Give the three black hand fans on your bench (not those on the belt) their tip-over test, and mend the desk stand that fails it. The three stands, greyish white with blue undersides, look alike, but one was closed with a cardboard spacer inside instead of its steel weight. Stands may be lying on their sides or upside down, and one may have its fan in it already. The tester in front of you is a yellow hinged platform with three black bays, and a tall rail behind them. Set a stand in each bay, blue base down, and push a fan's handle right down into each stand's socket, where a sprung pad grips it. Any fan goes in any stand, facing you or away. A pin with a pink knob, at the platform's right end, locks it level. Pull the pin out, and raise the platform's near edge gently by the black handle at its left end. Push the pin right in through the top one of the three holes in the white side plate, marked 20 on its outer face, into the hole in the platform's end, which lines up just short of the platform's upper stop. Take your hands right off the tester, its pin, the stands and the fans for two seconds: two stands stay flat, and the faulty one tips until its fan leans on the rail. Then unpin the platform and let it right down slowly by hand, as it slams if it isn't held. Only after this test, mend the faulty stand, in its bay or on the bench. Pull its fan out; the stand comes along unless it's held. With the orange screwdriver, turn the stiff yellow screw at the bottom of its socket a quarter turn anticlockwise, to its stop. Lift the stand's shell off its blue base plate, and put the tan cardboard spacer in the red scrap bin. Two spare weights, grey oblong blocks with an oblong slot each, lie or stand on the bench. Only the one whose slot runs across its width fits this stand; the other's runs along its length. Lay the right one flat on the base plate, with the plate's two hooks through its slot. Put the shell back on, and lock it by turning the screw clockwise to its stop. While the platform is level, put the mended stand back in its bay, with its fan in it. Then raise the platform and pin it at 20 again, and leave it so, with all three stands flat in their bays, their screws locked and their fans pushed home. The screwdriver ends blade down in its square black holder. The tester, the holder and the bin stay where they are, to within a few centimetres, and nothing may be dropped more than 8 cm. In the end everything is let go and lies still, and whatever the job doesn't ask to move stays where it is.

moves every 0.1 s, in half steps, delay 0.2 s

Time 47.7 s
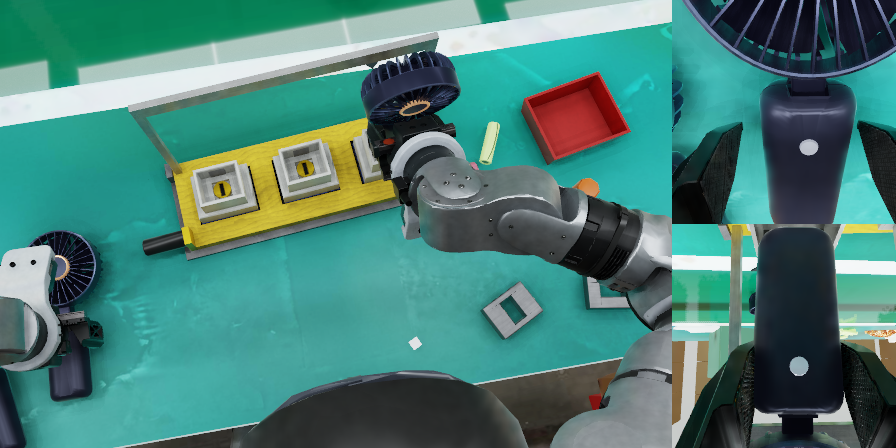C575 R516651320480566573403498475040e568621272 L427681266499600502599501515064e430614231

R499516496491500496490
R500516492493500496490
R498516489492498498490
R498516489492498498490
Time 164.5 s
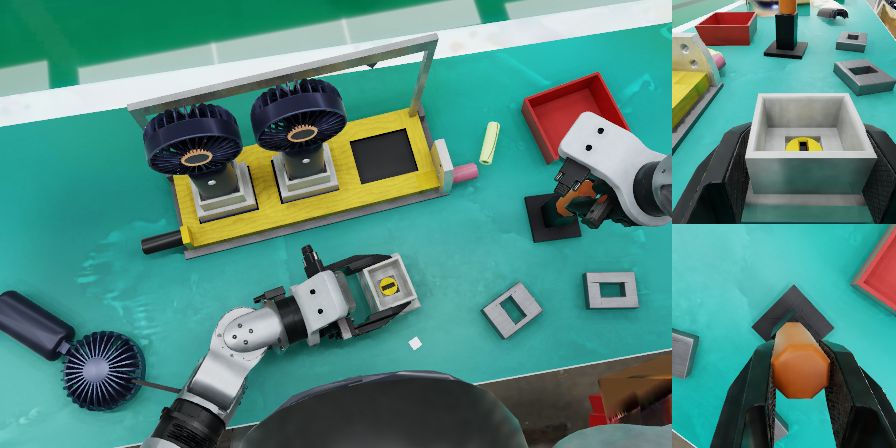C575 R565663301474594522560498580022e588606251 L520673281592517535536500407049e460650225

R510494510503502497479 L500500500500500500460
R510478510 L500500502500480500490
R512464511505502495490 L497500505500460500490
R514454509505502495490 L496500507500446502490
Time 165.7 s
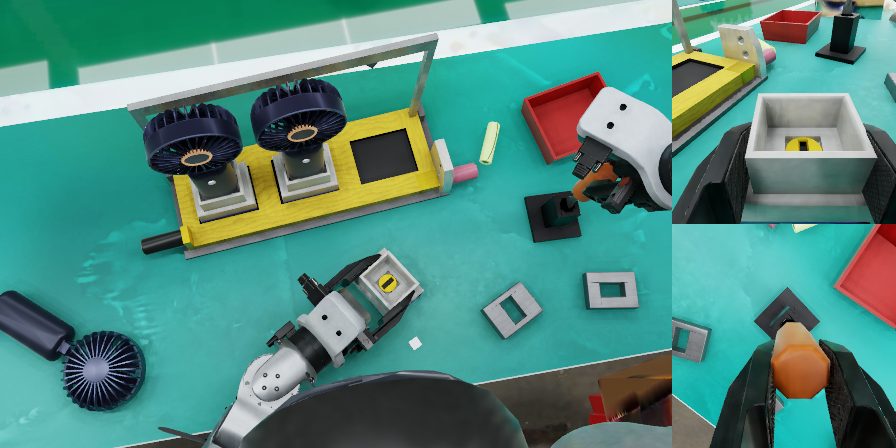C575 R565651301475594522560497580022e588599251 L519673283574517566566502425049e465650214

R428460482505460515490 L501502494
R385472463505448522490 L501502494
R367480452509448523490 L503502495
R355490442508454520490 L503502497
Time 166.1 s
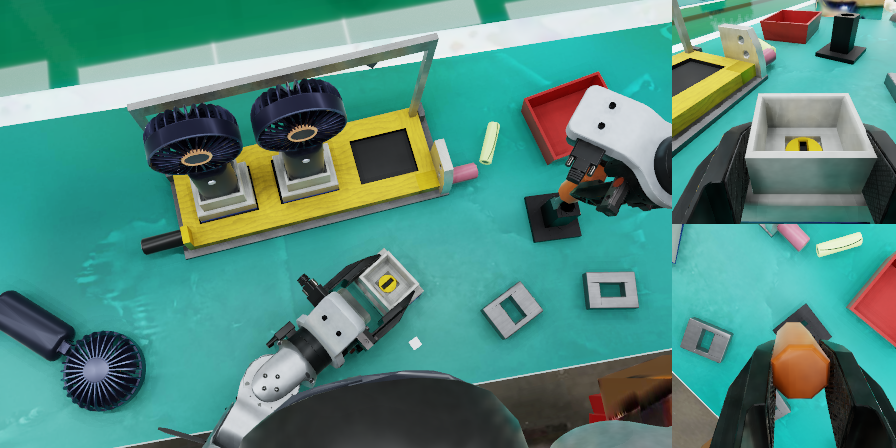C575 R557646299466592518548501587022e587598252 L519673283574517566566501425049e465650214

R360494437507460514490e475564560
R377506436502468500490e450568587
R399518439499474487490
R436524455497484477490
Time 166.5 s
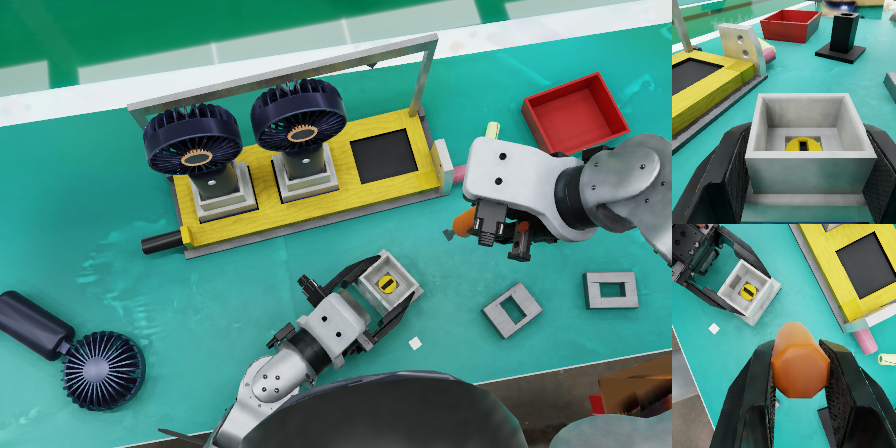C575 R530643288449585509519501598022e584604259 L519673282573517566566501425049e465650214

R467528464496490472490
R488524479496498472490
R483520482495500478490
R494528490495504487490
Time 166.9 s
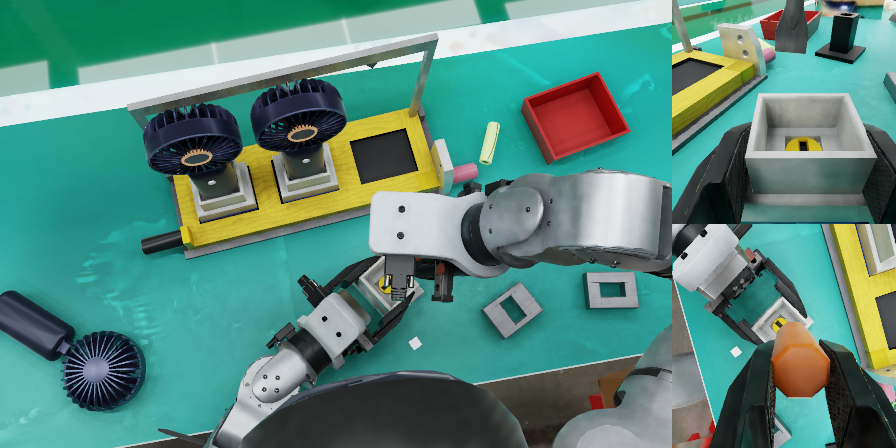C575 R517646281458590505506497600022e572609273 L519673282574517566566501425049e465650214

R497538497495506495490e500496500
R497536503e508502493
R497526514506504501490
R495516513
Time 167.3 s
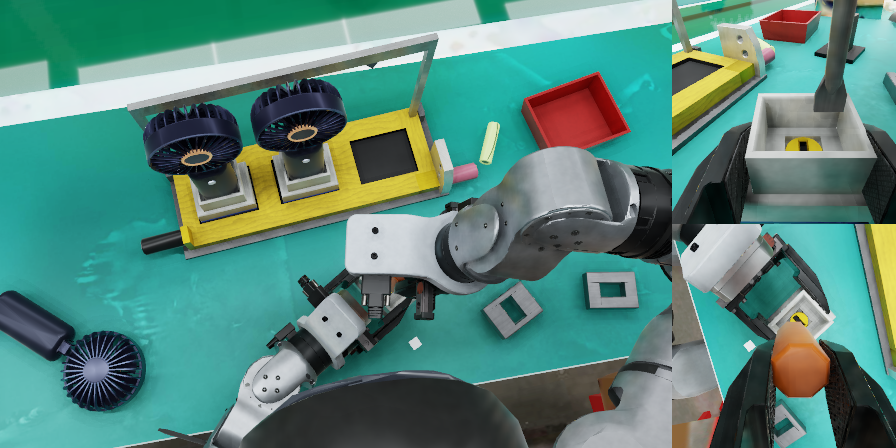C575 R516651278466594501506501600022e569607276 L519673282574517566566501425049e465650214

R497510514
R497502514e502486498
R495500511e502484500
R497498512
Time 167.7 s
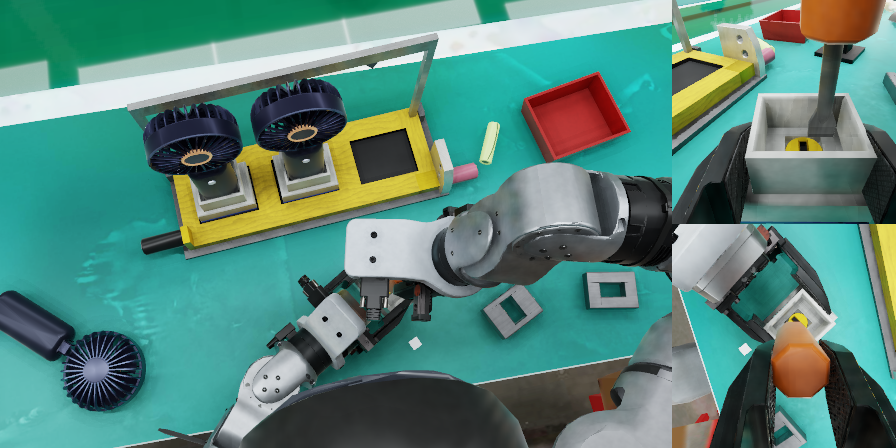C575 R516654278466594502506500600022e569607275 L519673282574517566566501425049e465650214

R495498511
R497496514
R497496514
R497496514
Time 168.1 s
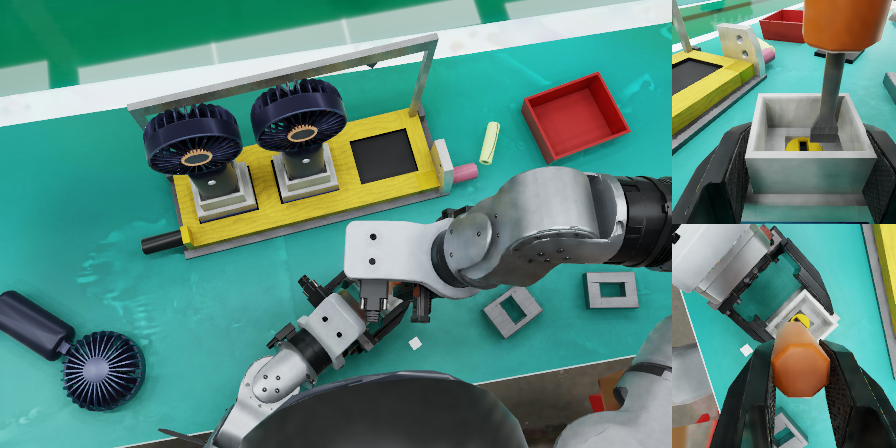C575 R516655277465594502506500600022e570606275 L519673282574517566566501425049e465650214

R497496514
R497496514
R497496514
R497496514
R497496516
R497496514
R497496514
R497496514
R497496512504478501490 L503500497500520502490
R497496512504454501490 L503502495500540502490
R498496520508438502490 L504502493498554500490
R497496522510432502490 L502502492497554497490
R499500516508430502490 L500502492494554499490
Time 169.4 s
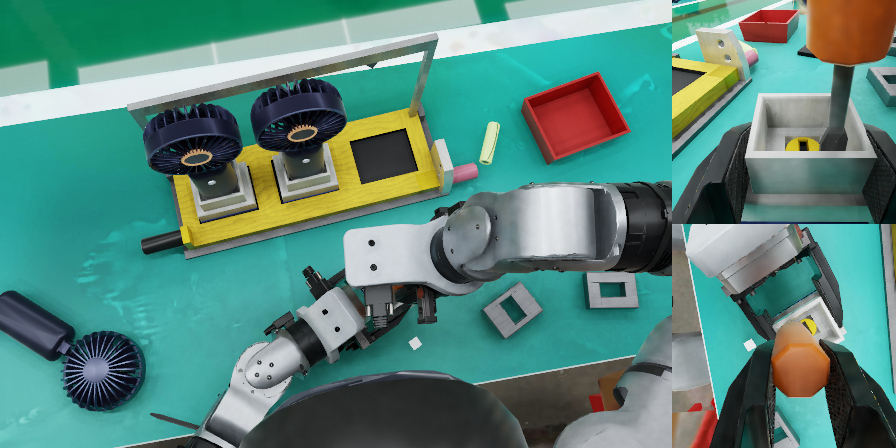C575 R516655277465594494489503599022e570605275 L520673282583518553554503416049e462650218

R499502512508430502490 L498502491496554499490
R500502510506430499490 L495502495496534499490
R500502510506428499490 L494502499497514497490
R500502510506428499490 L494502501
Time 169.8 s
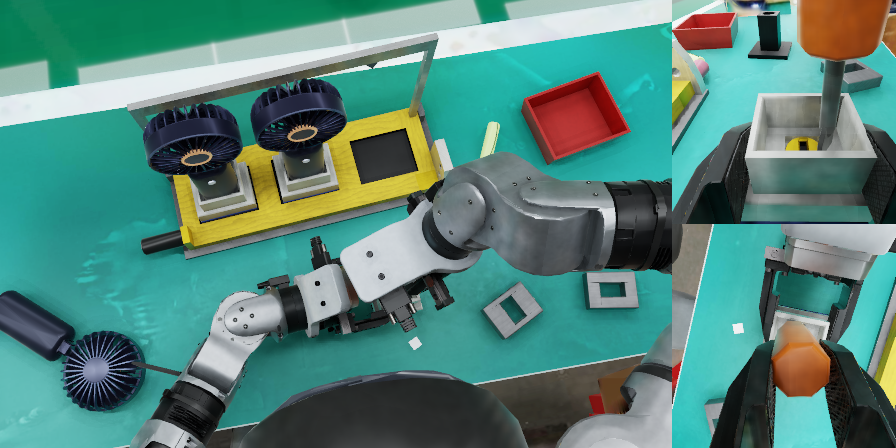C575 R515655277469593480450502587022e570602275 L521673280595518524524501403049e460649230

R502502511508428502490 L495502503
R501498513508452502490 L495500503
R501498515508478502490 L495500505
R499496514506496499490e498508500 L495500505
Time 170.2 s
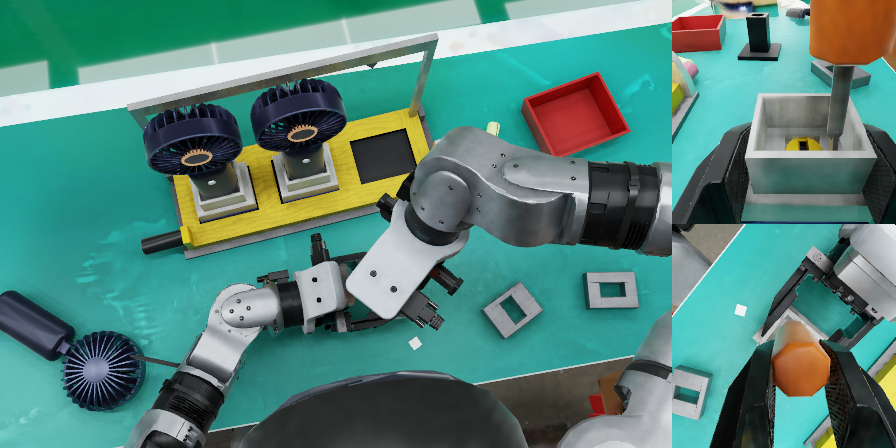C575 R515655276478592469420501559022e568602277 L521673280597517520520501402049e460649232

R499496514 L495500505
R496494518508500502490 L495500505
R496494518508500502490 L495500505
R497496516506500501490 L495500505
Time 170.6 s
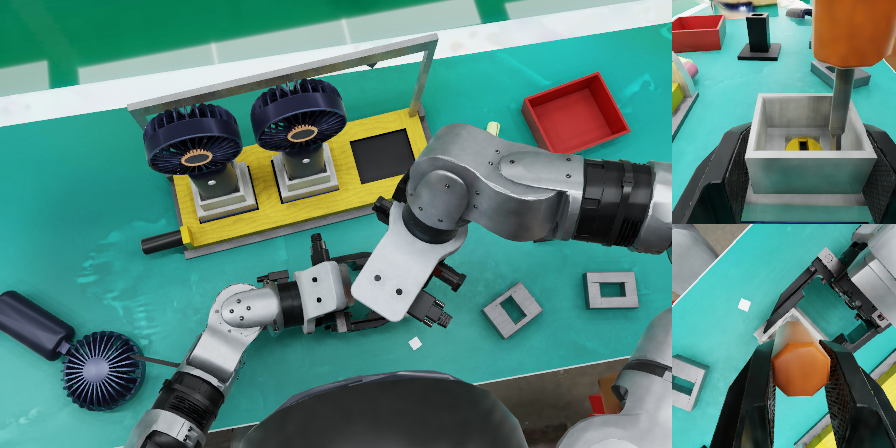C575 R516655276480592467416501554022e567603277 L521673280597517520520500402049e460649232

R497496514 L495500505
R497496514 L495500505
R497496512506500501490 L495500505
R497496514506502501490 L495500505
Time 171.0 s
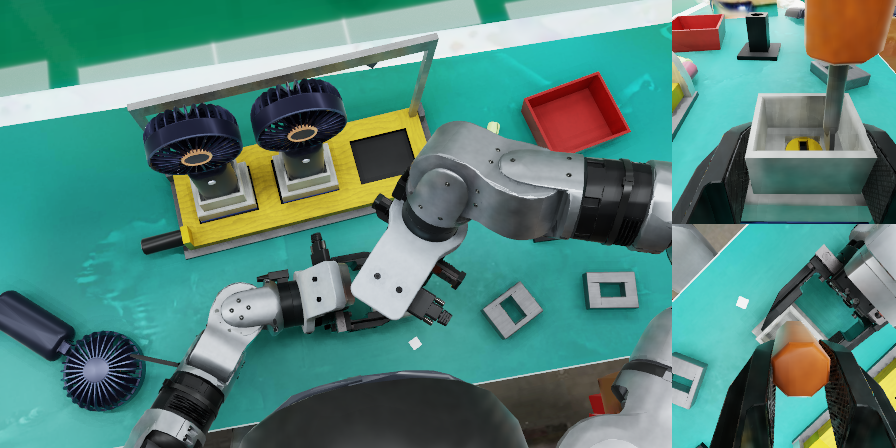C575 R516655276480593468416501554022e567603277 L521673280597517519520500402049e460649232

R497496514506502501490 L495500505
R497496514506502501490 L495500505
R497496514506502501490 L497500503
R497496514506500501490 L497500503
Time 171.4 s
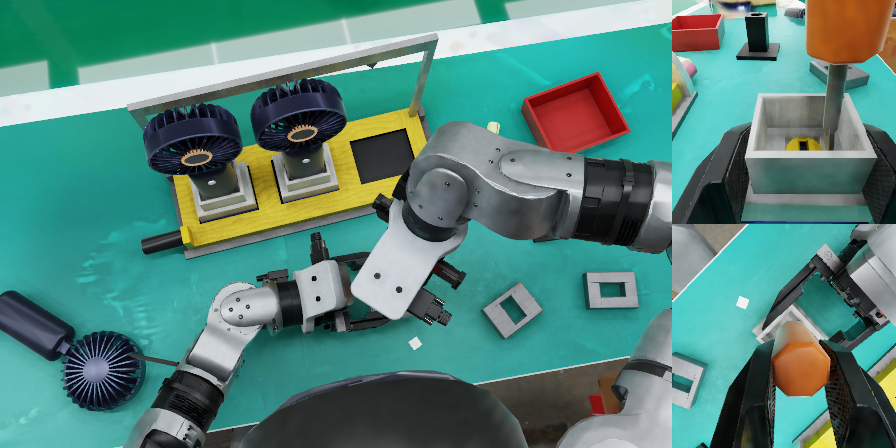C575 R516655277480593468416501554022e567603277 L521673280597517519519500402049e460649232

R497496514506500501490 L497500503
R497496514506500501490
R497496514506502501490 L497500503
R497496514506500501490 L497500503
R498496510
R498496510
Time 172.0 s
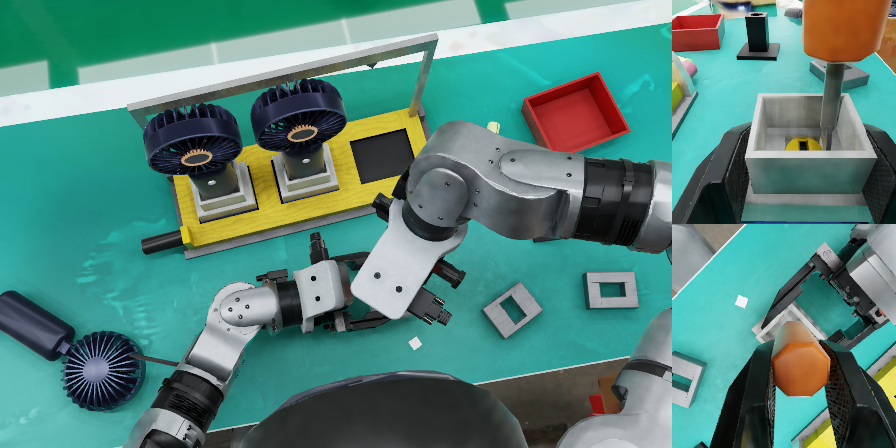C575 R516655277480593468416501554022e567603277 L521673280597517519519500402049e460649232

R498496510
R498498510
R498496510
R496498507
R496496507
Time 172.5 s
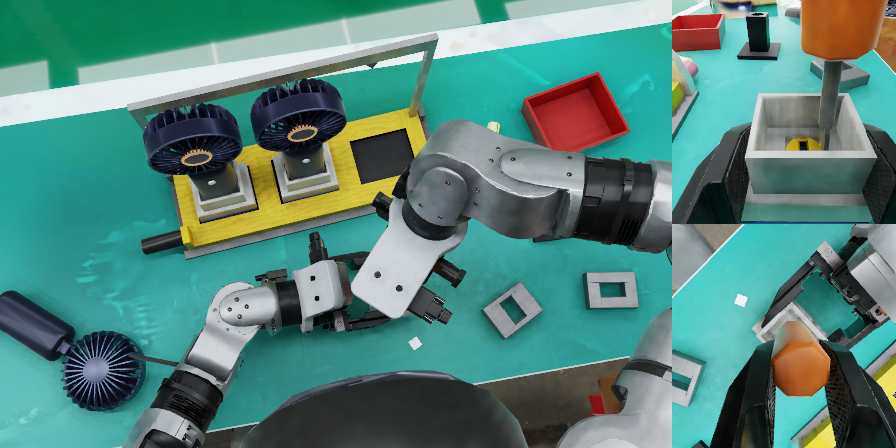C575 R516655277480593469416500554022e567603277 L520673280597517519520500402049e460649232

R498498508
R498496510
R498496510
R500500518
R504502528506502499490
R503506525506502499490
R501508515
R500506508
R500502508
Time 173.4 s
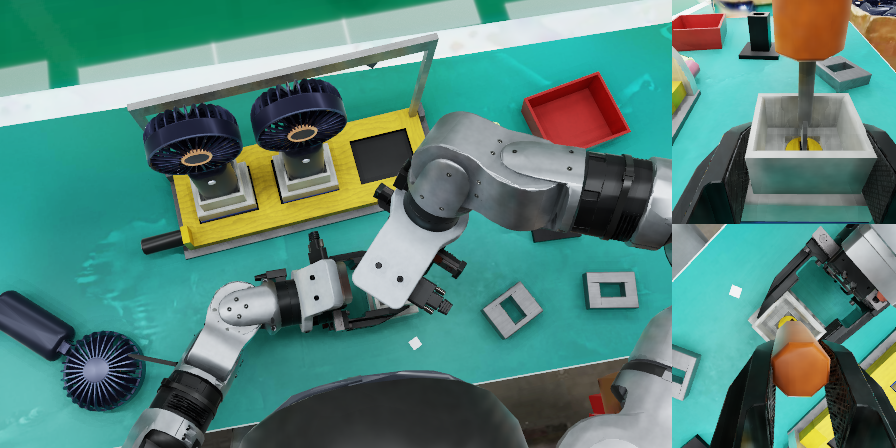C575 R516656279480593470416500555022e567604277 L520673280597517519520500402049e460649232

R500500508
R501500506
R499500506
R500500508
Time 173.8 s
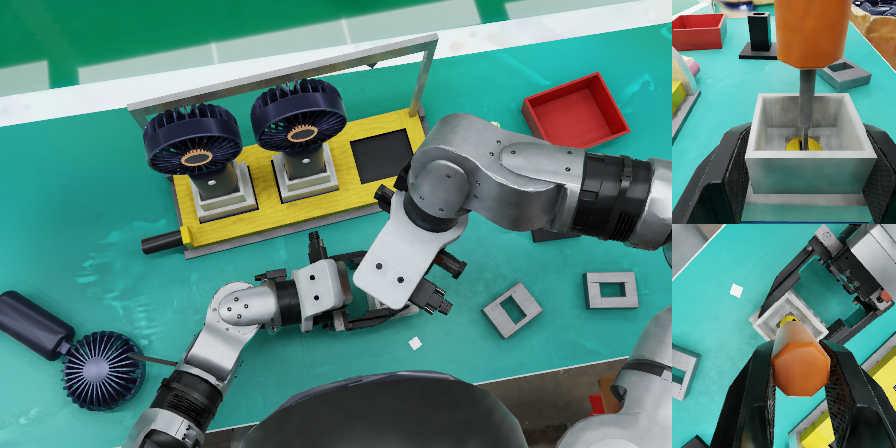C575 R516657279481593470416500554022e567604277 L520673280597517520520500402049e460649232

R500500508
R500500508
R501500506
R499500506
R500500508
R500500508
R500498508
R500502508
R500506508
R500512508
R498514508
R500512508
R501508506
R501504506
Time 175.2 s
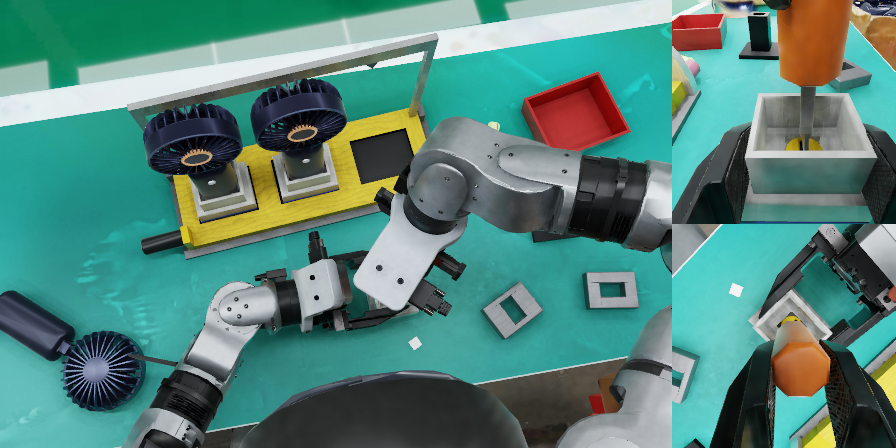C575 R517658279481593469416501554022e567605277 L520673280597517520520500402049e460649232

R501502506
R500502508
R500502508
R500502508
R499500506
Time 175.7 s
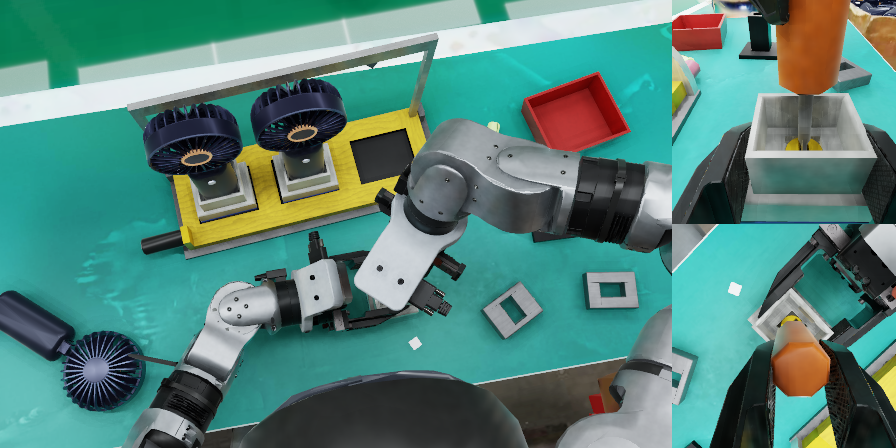C575 R517659279481593470416500554022e567605277 L520673280597517520520500402049e460649232

R499500506
R499500506
R500502508
R501502506
R501500506
R499500506
R501502506
R499502506502488498490 L500502500500504500490
R499500506502474498490 L500500498500506500490
R499500506502456498490 L500502498500510500490
R499500504504444501490 L503500497500514500490
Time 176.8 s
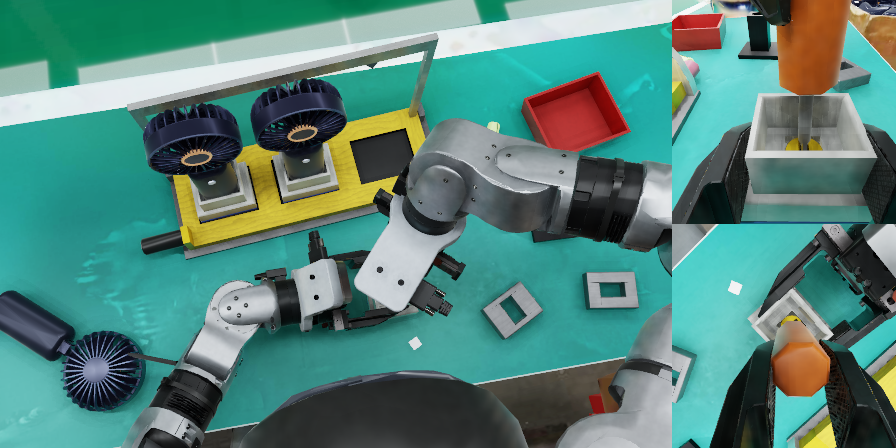C575 R517659279482593469414500551022e566606278 L520673280597518518519500402049e460649232

R501500504504436501490 L503502495500518500490
R502500502502434500490 L503502495500518500490
R500500500502432500490 L504502493500518498490
R500502500500432502490e455488517 L502500492500518500490
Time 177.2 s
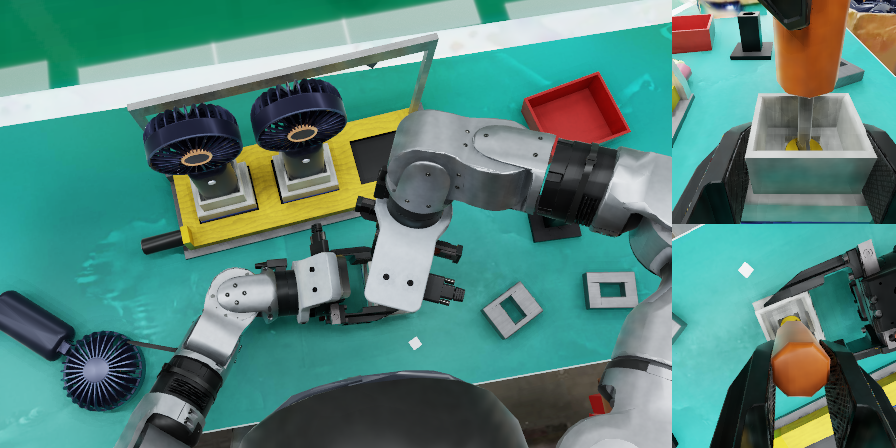C575 R516659280493594466402500520022e561606280 L520673280598518511511500401049e460648236

R500500500500432502490e454484514 L502502490498518500490
R500500498498436502490 L502502490498520500490
R501500496498438502490 L503502488498520498490
R501500496498436502490 L503502488500520500490
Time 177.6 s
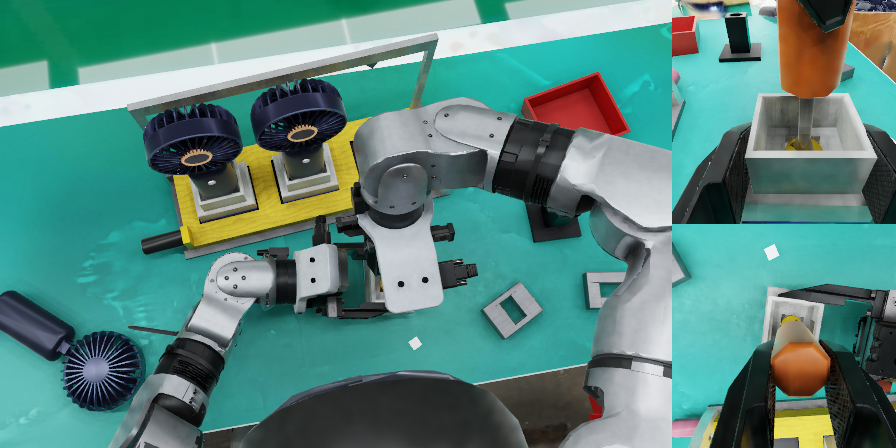C575 R516659280507594467402500479022e554606282 L520673280598518503503500400049e462647240

R501500496500434500490 L502502490500518500490
R500500498500434500490e452488504 L504502491500518500490
R500500498498444502490e458482503 L504500493498516498490
R500500498498456502490 L502502492498514500490
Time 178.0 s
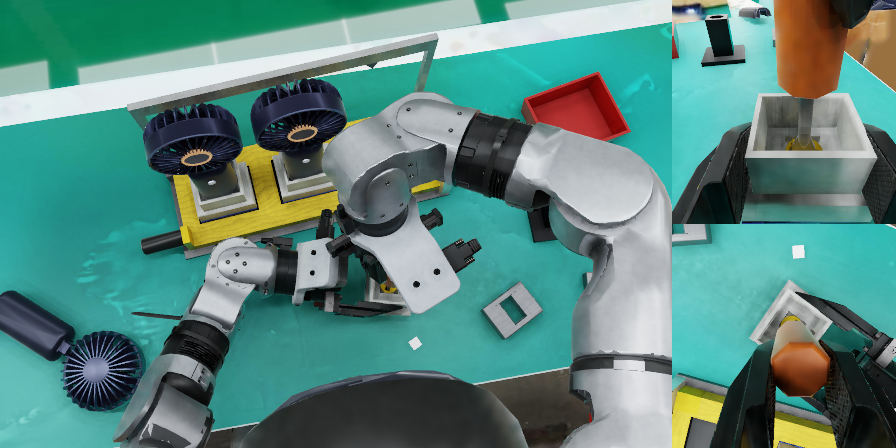C575 R517659280519594472417500444022e547606284 L520673280598518492492500400049e464646244

R501500496498478502490 L500502492498508500490
R500500498498490500490 L501502494
L504500493
L504502493
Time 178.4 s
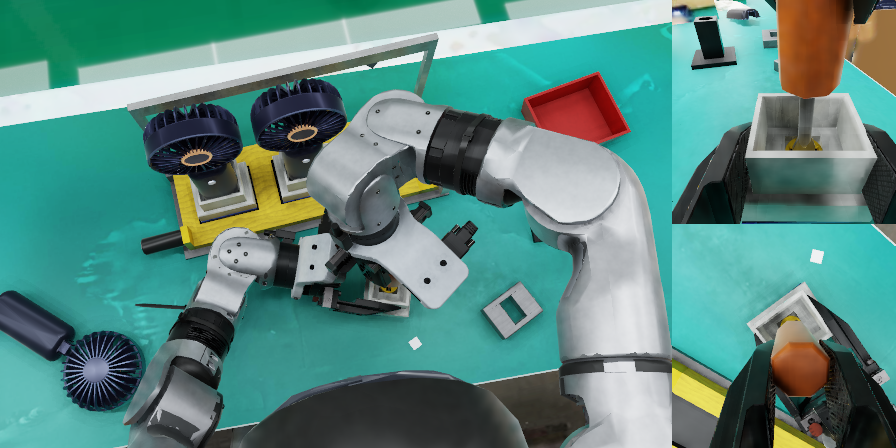C575 R517659280524594476432499427022e542604284 L520673280598517487487500401049e466645248

L504500493
L504500493
L504500493
L504500493
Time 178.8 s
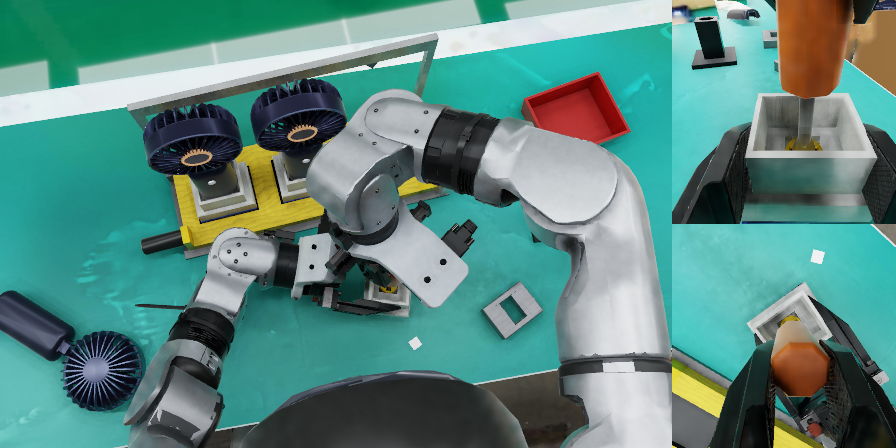C575 R517659280525594476432499426022e541604284 L520673280598517487487500401049e466645248

L504500493
L504502493
L503500495
L503500495
L503500495
R498500498500510502490 L503500495500502500490
R498500500500520502490 L503500495500498500490
R498492500500518500490 L501500496
R498484502500512500490e500468500 L500500498
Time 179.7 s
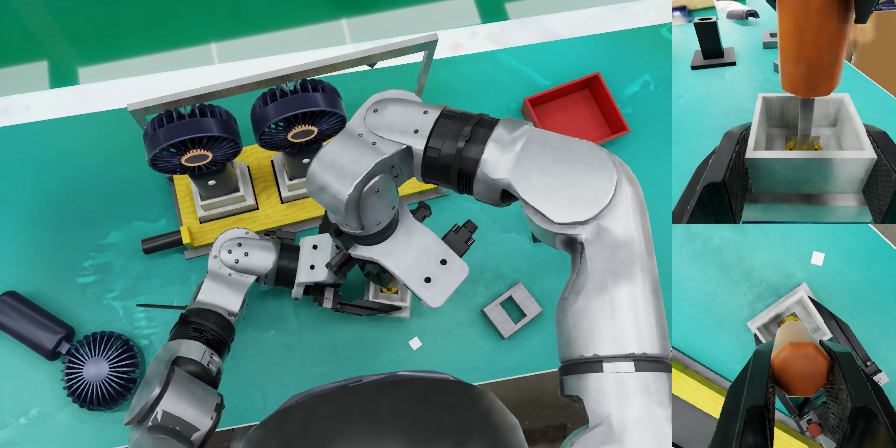C575 R517659280525594475432499427022e541604284 L520673279598517487487499401049e466645247

R497468503502508500490e498452500
R499456504502506502490
R503452505502508500490
R501448504502508500490
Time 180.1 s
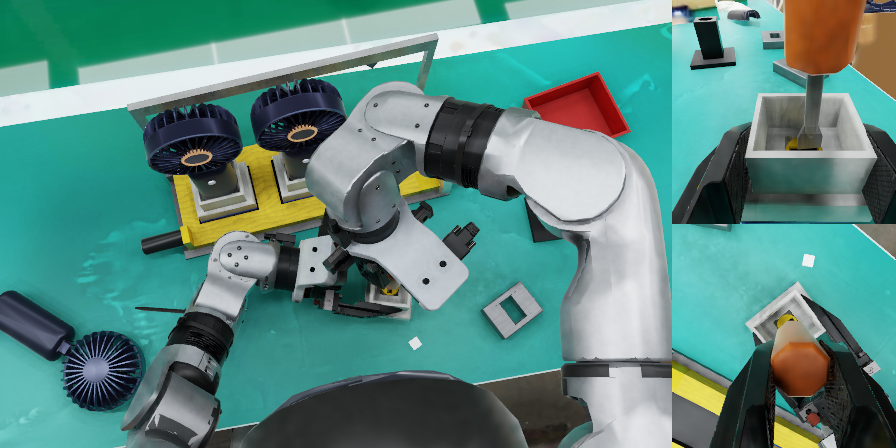C575 R516656279524594474429498429022e541599284 L520673279598517488488499401049e465645246

R499466506502506500490e497460493
R500484508502506500490e497476495
R500496508502506500490
R498498510504508501490
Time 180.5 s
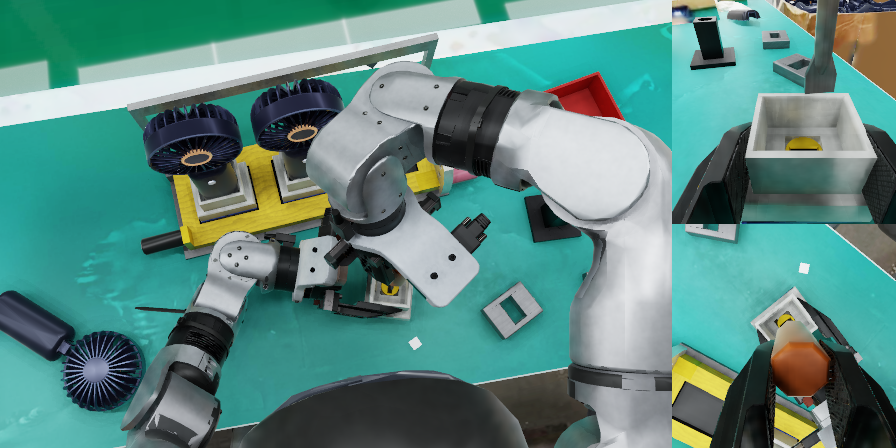C575 R517649279524593473429498429022e541592283 L520673279598517488488499401049e465645246

R497496512506506501490
R495496511506506501490
R497496512506506501490
R497496512506506501490
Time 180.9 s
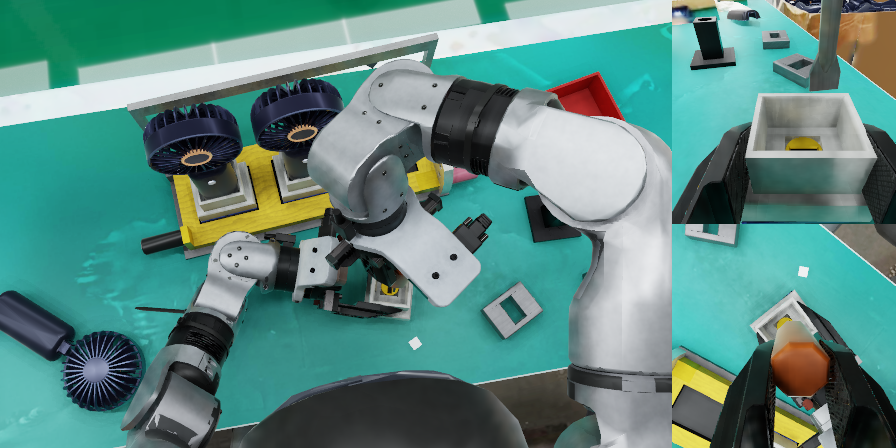C575 R517649278524593472429497429022e541592283 L520673279598517488488499401049e465645246

R497496512506506501490
R497496512506506501490
R497496512506506501490
R498498510504506501490
R498498508
R499498506
R499498504
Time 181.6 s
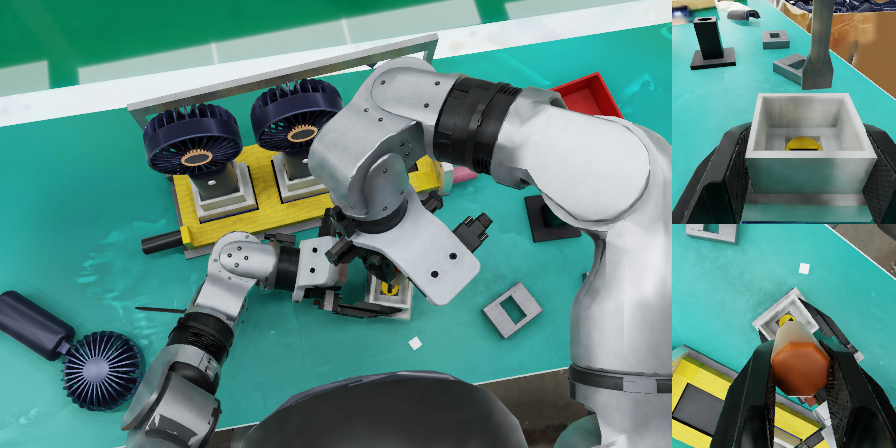C575 R517648279523593473428498431022e541591283 L520673279598517488488499401049e465645246

hold
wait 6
R516494510500518500490
R535488520500536500490
R561488532498562500490 L500500502500480500490
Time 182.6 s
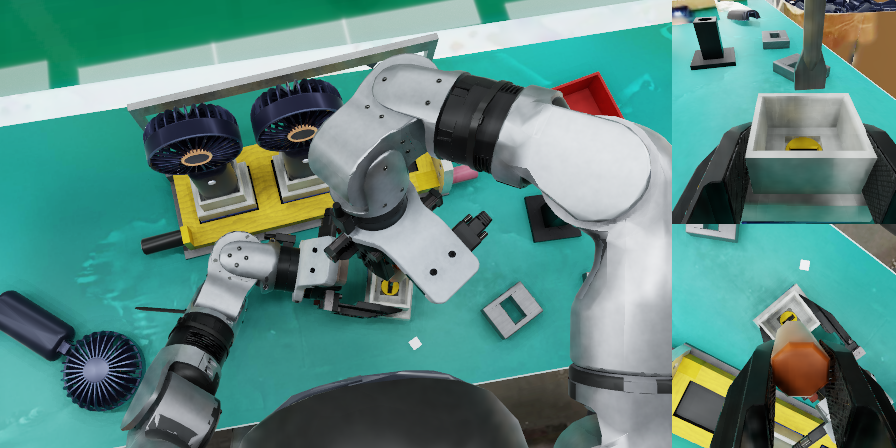C575 R517648280522594473426498433022e543591283 L520673279598517488488499401049e465645246

R573492532497574497490 L499502506502458500490
R581496534497582497490e572484479 L498500508502444502490
R579502530497582497490e565490475 L498502508501440504490
R581504530497584497490 L501500504501462504490
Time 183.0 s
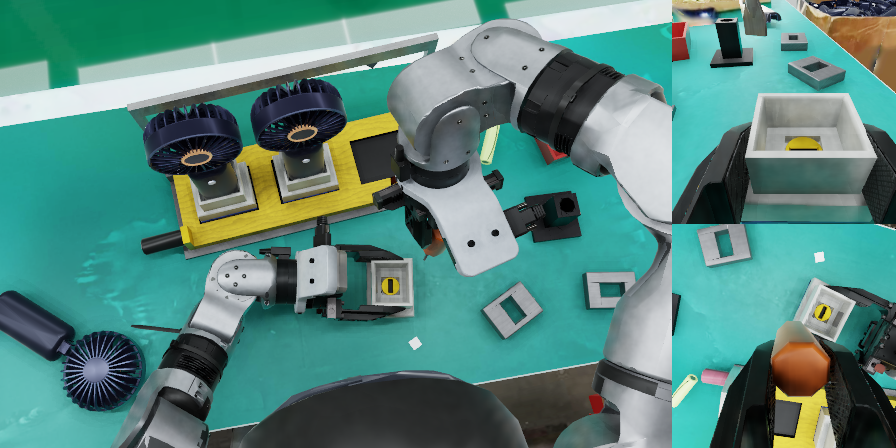C575 R527645286510594467406498465022e554588281 L520673280599516504504500400049e462647240

R583506531498586498490 L500500502501484504490
R582508528498586498490 L498502502
R582508528498586498490
R578506525498586498490
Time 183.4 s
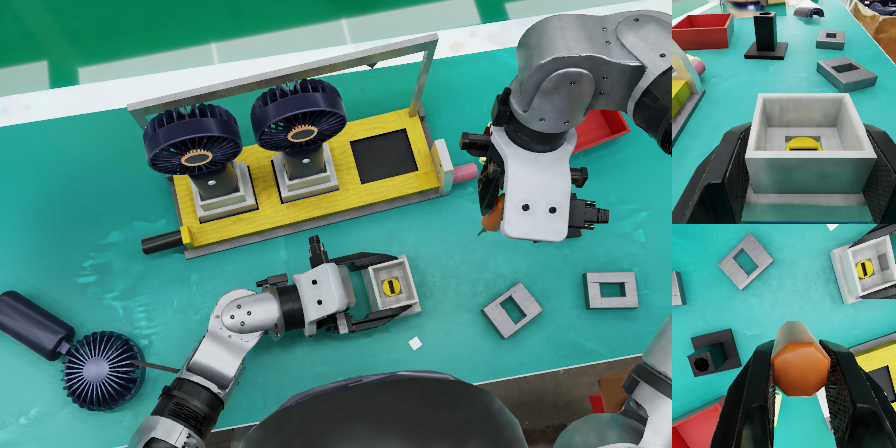C575 R542645292493594467401499517022e565587275 L521673280596518524524500403049e460649230

R576506525498586498490
R571504522497586497490 L496502501
R567506521497586497490
R550506515496576499490
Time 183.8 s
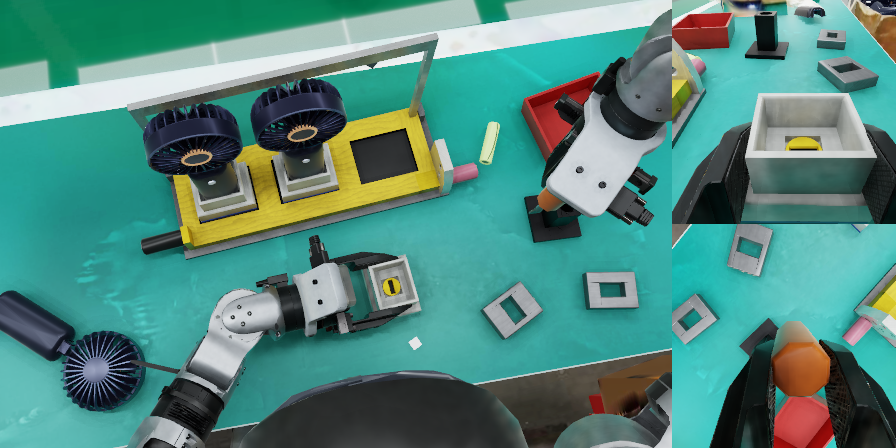C575 R556645297478594476423499564022e574587269 L521673280595518524524500403049e460649230

R536506512496564501490
R517514506496538501490
R506522501496516501490
R500524498
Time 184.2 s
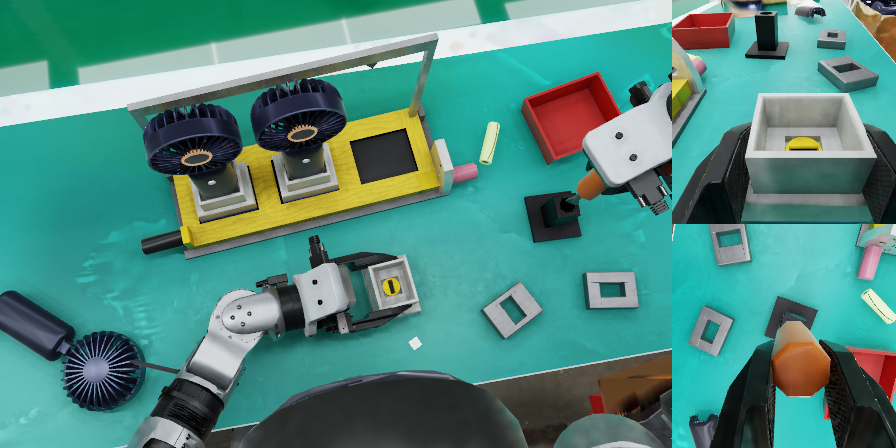C575 R564645300469594486458500591022e578588265 L521673280595518524525500403049e459649230

R500520500
R500516500
R500514498
R500510498
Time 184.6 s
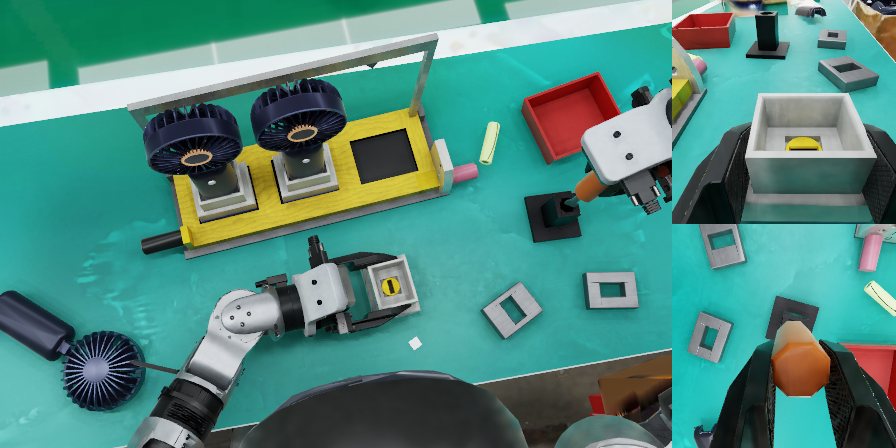C575 R565648300468594487462500592022e578589265 L520673280595518524525501403049e459649230

R501508496
R501508496
R503508497
R503508497
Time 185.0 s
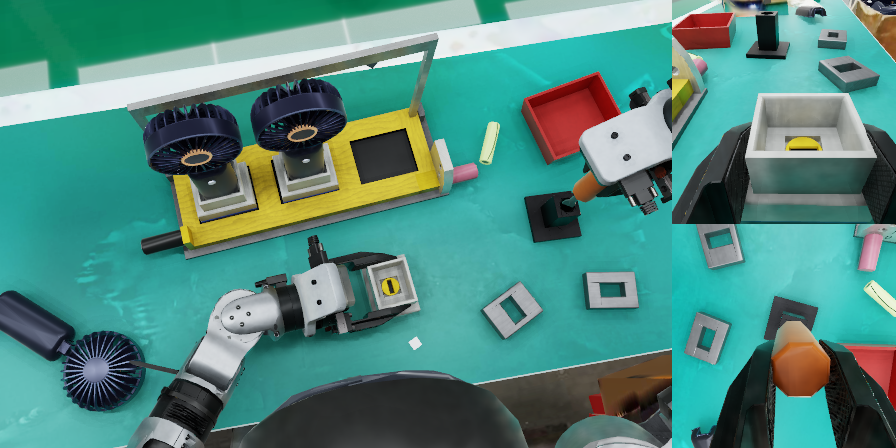C575 R564649300468594487462500592022e578589265 L520673280595518524525501403049e459649230

R503506497
R501506496
R501506496
R501506496
R501506496
R501506496
R501506496
R501506496
R500504498
hold
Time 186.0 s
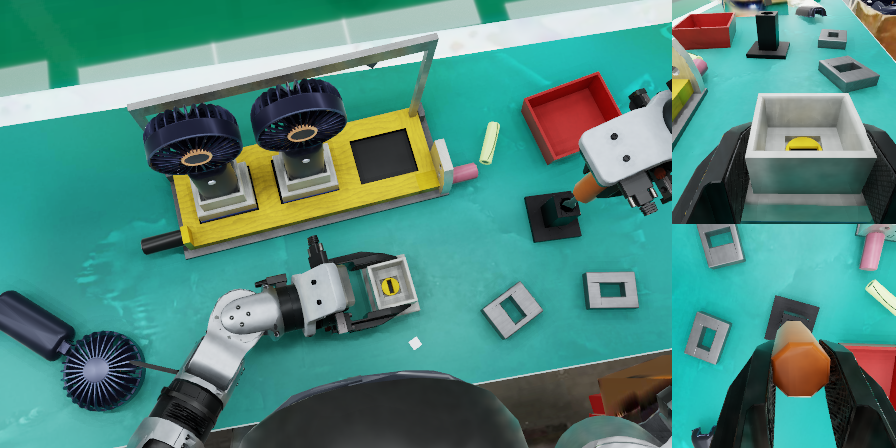C575 R565649300468594486462500592022e578589266 L520673280595518524525501403049e459649230

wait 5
R505502505 L500492500
R506504510 L500484500
R504506509 L502472498
R498504508 L504460499
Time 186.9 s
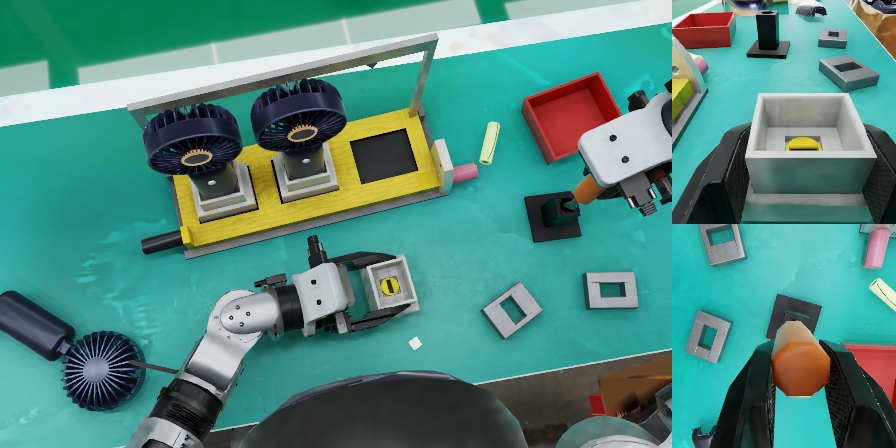C575 R565651300469594486461502592022e577590266 L520673280595519525525501403049e459649230

R497502503 L508448500503502495490
R497500503 L512438501506502491490
R497498503 L516430501507502487490
R497498503 L514430501507502487490
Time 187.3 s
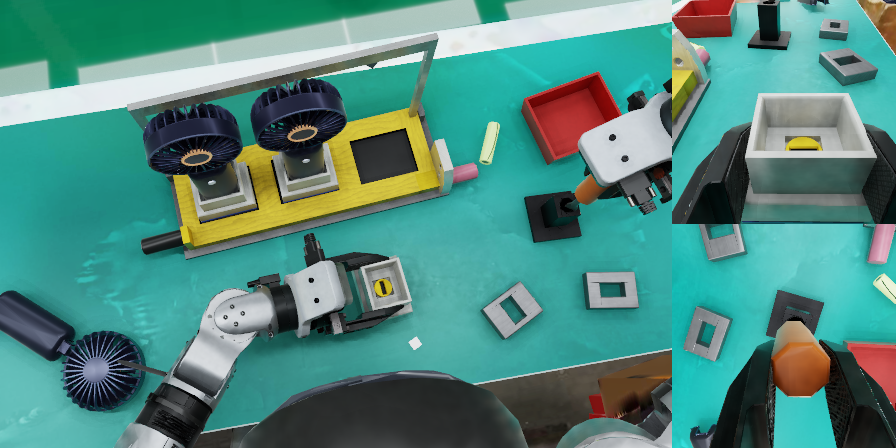C575 R566652300470594485461502592022e577591267 L518672280594525525526499403049e456648228

R497498503 L512444501505502487490
R497498503 L514456501505502487490
R497498503 L512466501505502487490
R495498503 L512468501506502489490
